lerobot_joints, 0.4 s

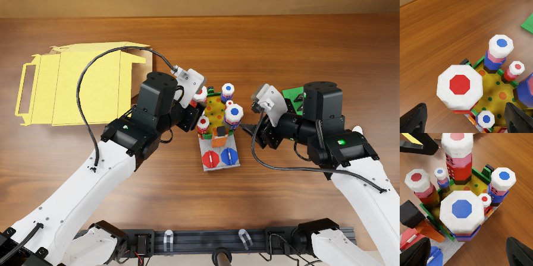R joints 10 68 47 -27 -31 -30, 295 -104 187, 47 61 -64, 79 -61 -1, 65. L joints -27 80 54 -13 7 6, 346 40 191, 62 -47 -63, -61 -80 0, 64. Camera 61 29 791, 31 -1 -95, -2 -100 0
{"right_j1.pos": 10.0, "right_j2.pos": 67.9, "right_j3.pos": 46.9, "right_j4.pos": -26.6, "right_j5.pos": -30.8, "right_j6.pos": -29.9, "right_grip.pos": 68, "left_j1.pos": -26.9, "left_j2.pos": 80.0, "left_j3.pos": 53.8, "left_j4.pos": -13.4, "left_j5.pos": 6.7, "left_j6.pos": 5.8, "left_grip.pos": 67}

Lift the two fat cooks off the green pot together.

{"right_j1.pos": 11.7, "right_j2.pos": 68.8, "right_j3.pos": 44.7, "right_j4.pos": -22.7, "right_j5.pos": -28.9, "right_j6.pos": -27.0, "right_grip.pos": 67, "left_j1.pos": -26.5, "left_j2.pos": 81.9, "left_j3.pos": 53.4, "left_j4.pos": -9.3, "left_j5.pos": 6.7, "left_j6.pos": 5.8, "left_grip.pos": 67}
